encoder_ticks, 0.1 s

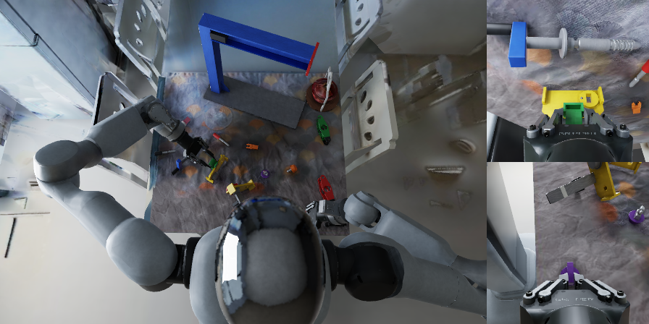R joints -98 18 13 132 7 -28 -38, 173 -156 35, 6 50 -86, 99 -13 0, 9. L joints -6 -34 78 -79 144 22 -66, 365 163 58, -35 -61 -71, 87 -50 -1, 33. Camera -8 28 1217, 31 1 -95, 2 -100 -1
932,2254,2197,3549,2125,1726,1616,9,1984,1657,2937,1145,3684,2304,1294,33

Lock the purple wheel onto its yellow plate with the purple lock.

896,2209,2256,3586,2170,1715,1629,0,1957,1676,2929,1115,3674,2284,1277,0
